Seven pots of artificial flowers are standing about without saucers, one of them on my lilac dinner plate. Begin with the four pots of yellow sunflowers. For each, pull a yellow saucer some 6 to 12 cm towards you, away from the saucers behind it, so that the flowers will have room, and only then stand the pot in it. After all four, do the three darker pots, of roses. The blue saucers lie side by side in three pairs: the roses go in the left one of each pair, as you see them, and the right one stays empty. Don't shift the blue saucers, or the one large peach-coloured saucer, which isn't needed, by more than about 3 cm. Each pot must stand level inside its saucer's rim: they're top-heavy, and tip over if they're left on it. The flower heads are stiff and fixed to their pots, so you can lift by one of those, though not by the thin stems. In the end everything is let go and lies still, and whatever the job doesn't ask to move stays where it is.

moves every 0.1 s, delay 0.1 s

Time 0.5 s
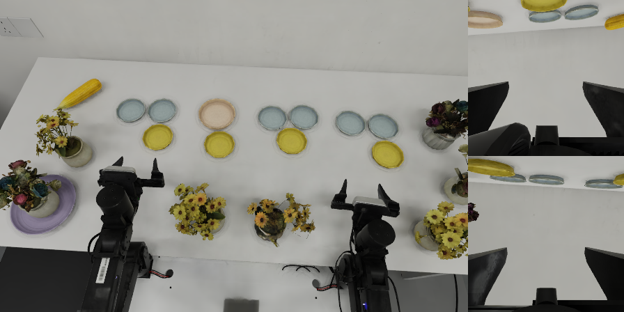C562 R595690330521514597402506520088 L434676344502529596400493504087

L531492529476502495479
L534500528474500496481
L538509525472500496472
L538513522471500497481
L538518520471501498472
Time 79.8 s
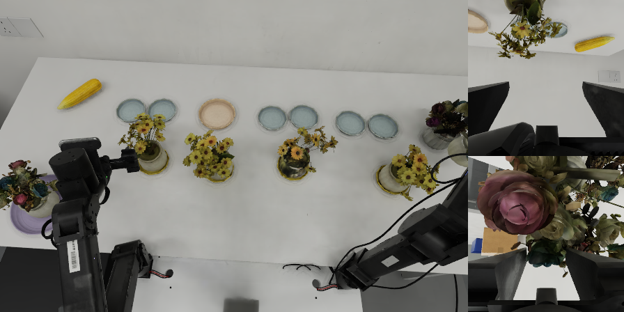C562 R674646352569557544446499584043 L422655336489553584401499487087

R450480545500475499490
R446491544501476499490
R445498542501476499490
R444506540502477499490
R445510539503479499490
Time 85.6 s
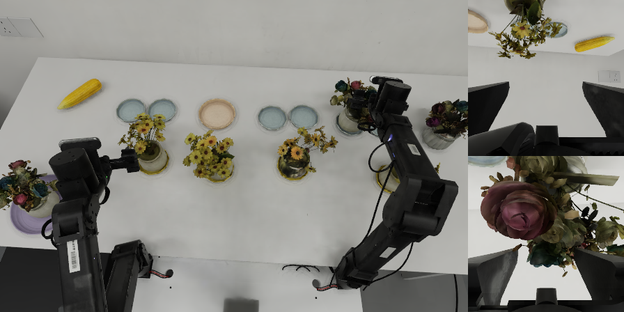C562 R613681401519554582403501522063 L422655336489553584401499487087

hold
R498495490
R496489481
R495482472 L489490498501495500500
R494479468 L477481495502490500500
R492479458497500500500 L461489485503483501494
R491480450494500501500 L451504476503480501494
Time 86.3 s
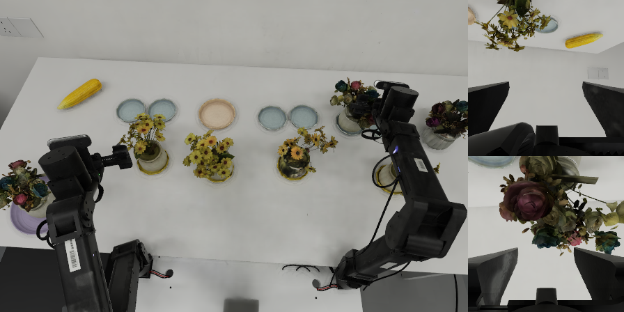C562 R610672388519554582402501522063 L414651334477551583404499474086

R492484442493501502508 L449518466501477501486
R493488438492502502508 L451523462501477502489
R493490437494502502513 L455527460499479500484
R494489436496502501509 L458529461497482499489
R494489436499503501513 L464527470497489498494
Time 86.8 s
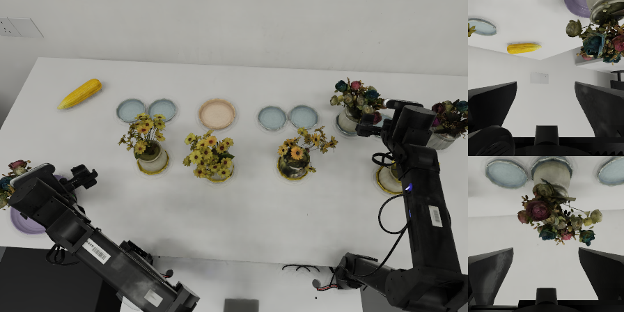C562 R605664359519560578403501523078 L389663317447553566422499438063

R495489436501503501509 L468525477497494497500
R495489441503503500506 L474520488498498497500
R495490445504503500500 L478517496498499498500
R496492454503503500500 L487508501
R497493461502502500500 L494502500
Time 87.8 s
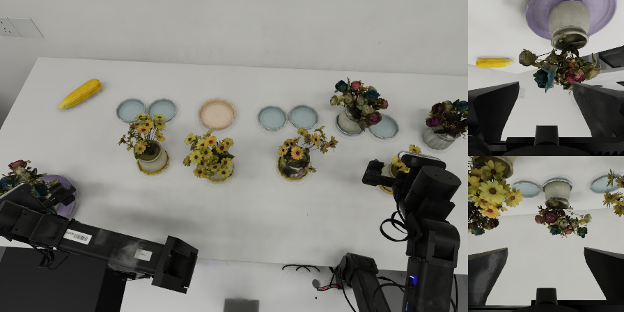C562 R601657327523555580404500528087 L376673311445558560427500432063

hold
L493508509
L485516517
L480518518
L479515516
L487507509
L493501502
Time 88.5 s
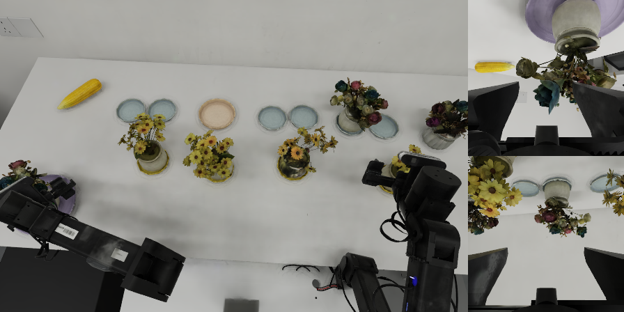C562 R600657327523555580404500528087 L370680319446559561425500434063

L497499499
hold
hold
hold
hold
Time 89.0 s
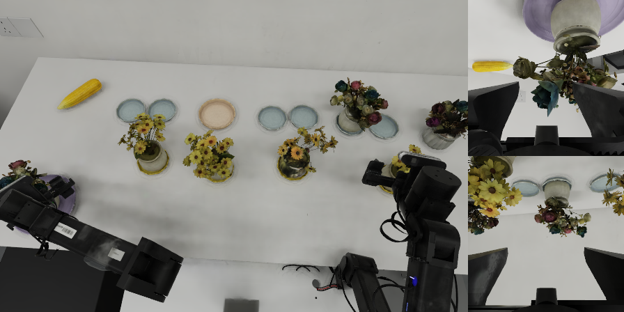C562 R600657327523555580404499528087 L370680319445558560426500433063

hold
hold
hold
L500500500500501500460
L500499500500501500460
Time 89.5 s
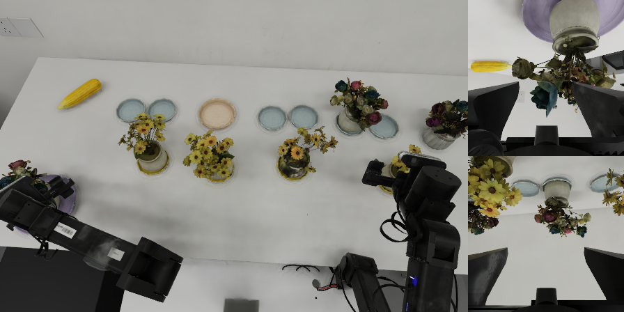C562 R600657327523555580404499528087 L369680318445558560426500432050

L501499501500501500460
L501499501500501500469
L501499501500501500470
L501500501500501500470
hold
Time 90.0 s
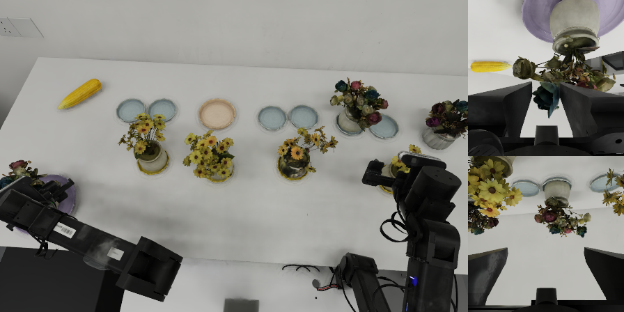C562 R600657327523555580404499528087 L369680318445558560426500432031

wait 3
L500489501
L500478501
L500467501
L497460500501500503490
L497473500501500503490
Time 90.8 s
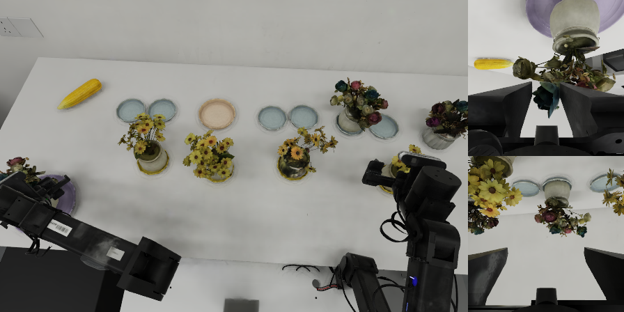C562 R600657327523555580404499528087 L370671318447560560426501433031

L498488500
L498497500
L497495500
L496494500501499503490
L496494500501499503490
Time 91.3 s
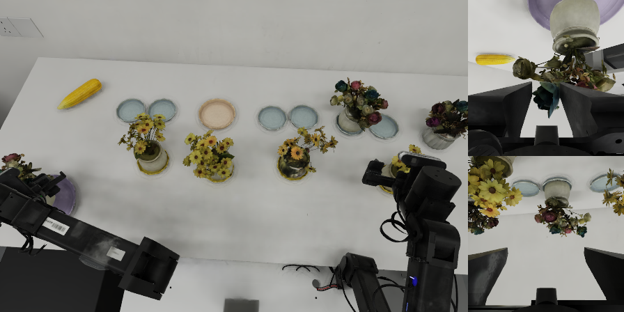C562 R600657327523555580404499528087 L370670318448560560425502433031

L496494500501499503490
L497495500
L498497500
hold
hold
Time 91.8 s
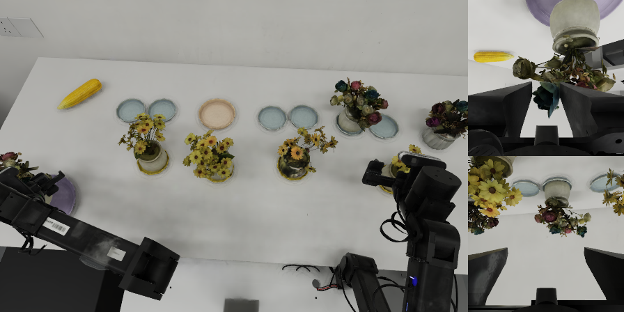C562 R600657327523555580404499528087 L369669319446559560426501433031

hold
hold
L503489507500504501490
L506478515500507501490
L513476532500513500490
L520483544499517499490
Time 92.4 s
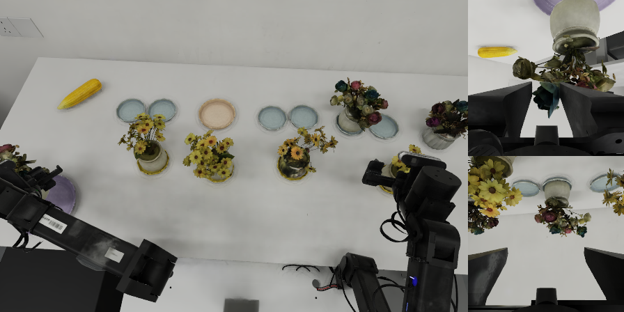C562 R600657327523555580404499528087 L371661324449556565421499439031

L526491552499521498490
L527494554499523498490
L527497554499524498490
L528499554499526499490
L527502553500527500490
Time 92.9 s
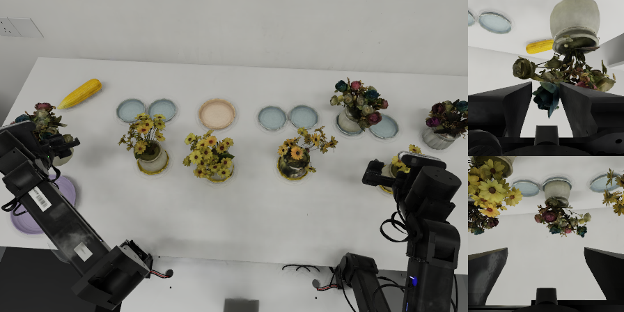C562 R600657327523555580404499528087 L385657349477558578404500472031

L527503553500528500490
L527506553500528500490
L528508553501528500490
L529513554501528499490
L530516555501527499490
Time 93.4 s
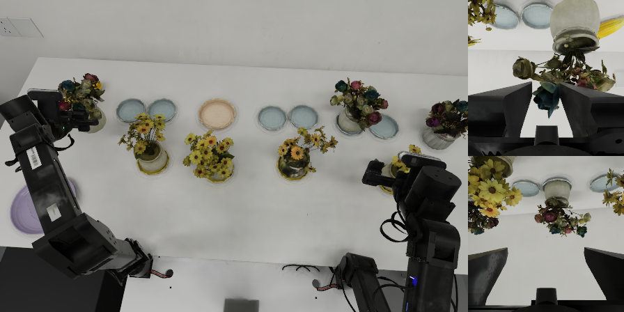C562 R600657327523555580404499528087 L397660374511558581401500513031

L527519549501524499490
L524521542500521499490
L517522531500516499490
L514524523500512499490
L509516511500508498490
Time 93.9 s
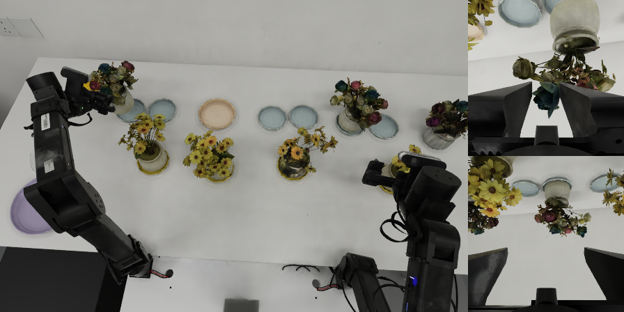C562 R600657327523555580404499528087 L406670392532559575408499540031

L506506504501505498490
L505500500501503498490
L504500499501502498490
L504501498500502498490
L505501498500502498490
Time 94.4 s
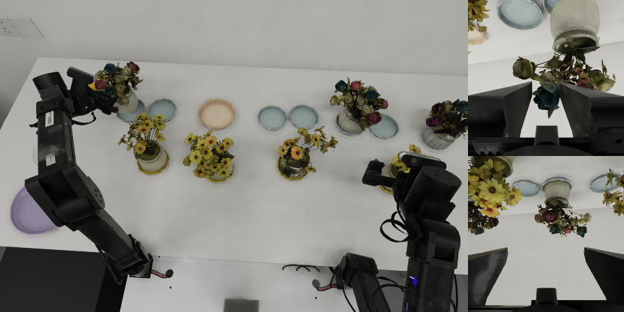C562 R600657327523555580404499528087 L407671394533558574409499542031

L504501498499502498490
L503502498
L501501499
hold
hold
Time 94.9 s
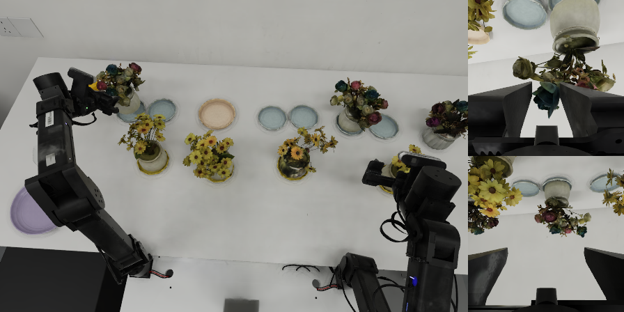C562 R600657327523555580404499528087 L408671393535558574410500543031

hold
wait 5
L501506500
L501511500501500500490
L500515500
L500513501502500501490
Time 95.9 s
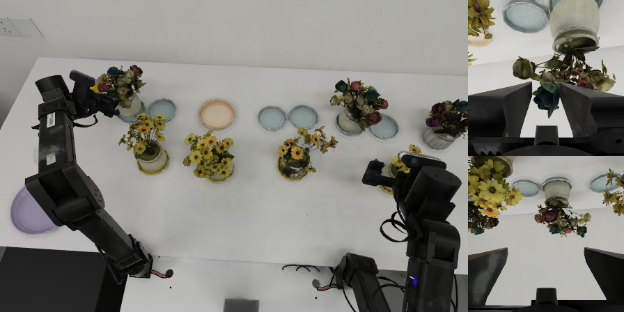C562 R600657327523555580404499528087 L408676393536558573410501543031

L500509501
L500509501
L500508501
L500509501
L500506501
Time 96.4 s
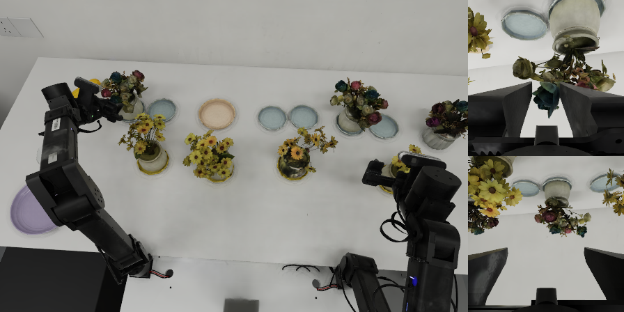C562 R600657327523555580404499528087 L408681393535557574410500543031

L500502501
hold
hold
L501501500500500500532
L501501500500500500532
L500502500500499500527
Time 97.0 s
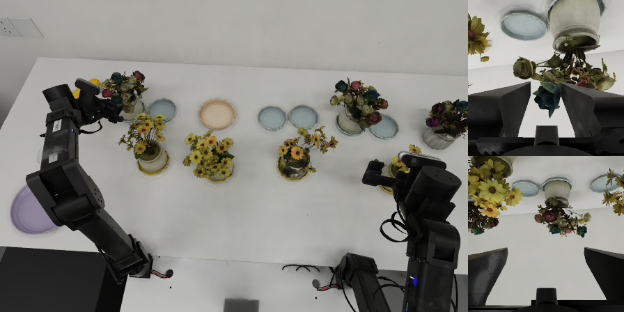C562 R600657327523555580404499528087 L408680393536555575410498544054

L499505498497498500508
L499505498497498500500
L499504498
L499503498
L496495489
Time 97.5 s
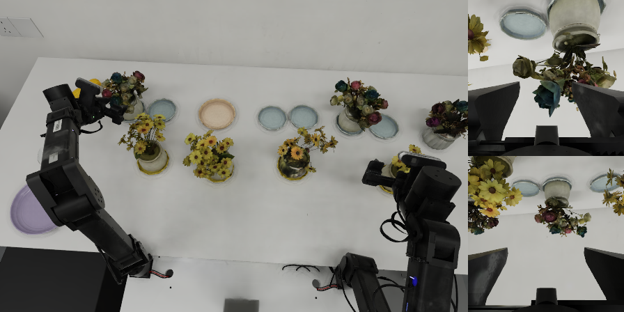C562 R600657327523555580404499528087 L408681393535556575410499544061

L492487480
R507495506500503500500 L488480471
R514489512500505501500 L490478468500500500500
R526491520499507501500 L500479465498495499500
R534495526499508501500 L509480463497491498500
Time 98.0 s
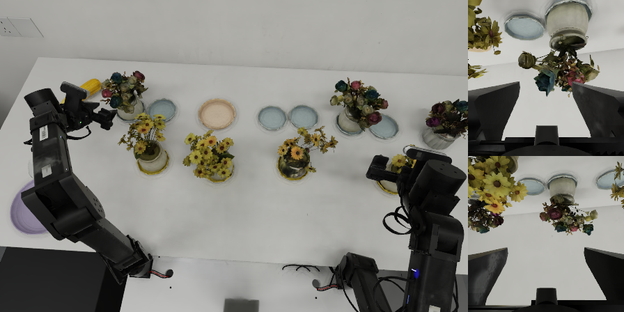C562 R606654330528556578406499534087 L403672381532558575408499540061

R544502532500508502500 L518481455495483498510
R553505536501509502500 L521482448493477497510
R557508538503506501493 L526481443496474498518
R559509538504503500493 L527482442498473499513
R559510537505499499491 L525484444502476500512
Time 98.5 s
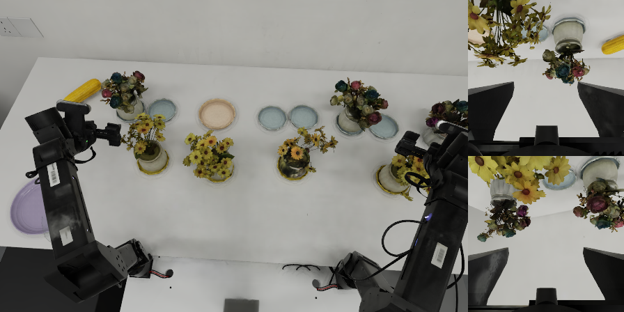C562 R632659344536558573412496547081 L414662356508561579400500509081

R559510538506495498495 L522484446506479501506
R558512539507491497492 L518487455506484501500
R557513539508488496495 L514488463506488500500
R556514540508486495494 L506495479503493500500
R555515541508485495500 L500499491501496499500
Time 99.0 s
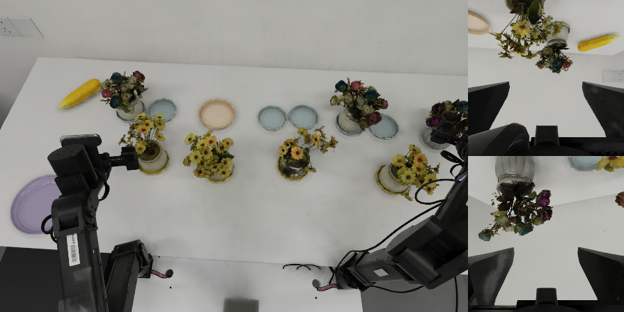C562 R662667361530551581407494538071 L423655336489553584401499488087

R549517542507485495500 L498501499
R543519541506486496500
R530518538505489497500
R520518535504491497500
R508511522502494498500
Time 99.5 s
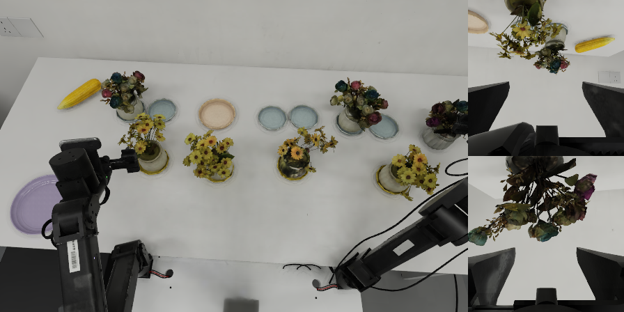C562 R681674378518542589402498521069 L422656336489554584401499487087

R501506510501496499500
R500502502
R500503501
R500504501
R500505501
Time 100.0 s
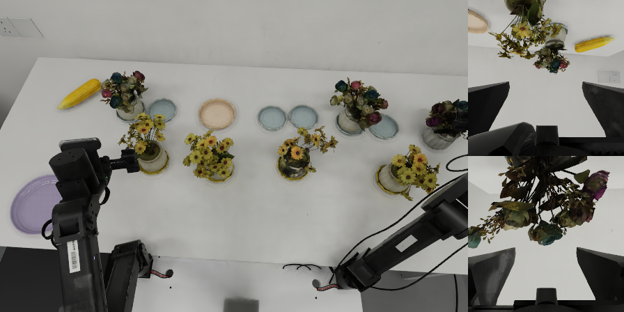C562 R681675381516541590402499518069 L422655336489554584401499487087

R500504500
R501503500
hold
hold
hold
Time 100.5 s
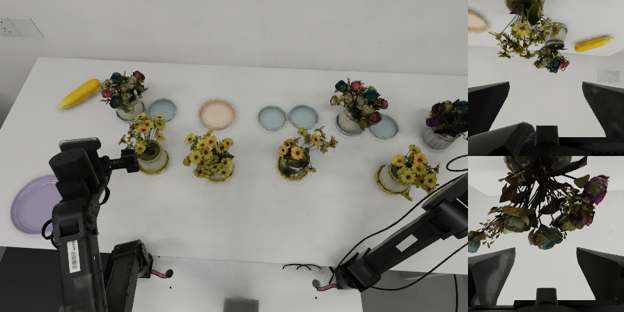C562 R681676381515541590402498517069 L422655336488553584401499487087

hold
R501503508
R501506517
R501510523
R501511523
R503509519
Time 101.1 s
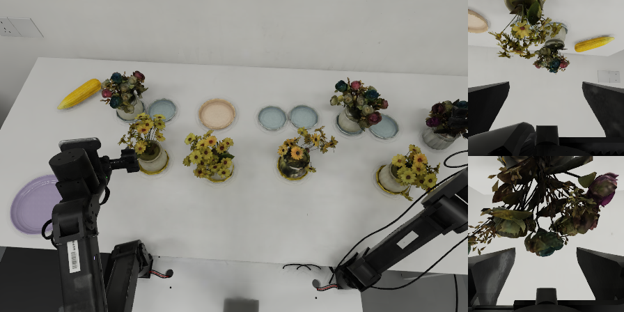C562 R682679388514541590401499516069 L422655336488553584401499487087

R504508517
R503505510
R501503504
hold
hold
